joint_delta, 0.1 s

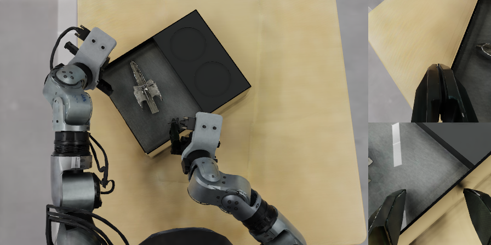R joints -27 -7 31 -21 65 29 -66, 293 -19 62, 76 9 -65, -18 -92 -34, 57. L joints -72 25 -11 44 15 45 -51, 447 139 87, 55 -33 -76, -65 -75 -15, 0. Camera 149 5 859, 19 -2 -98, -10 -99 0

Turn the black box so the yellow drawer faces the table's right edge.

R499500496495508506492498 L490485503578502449530500
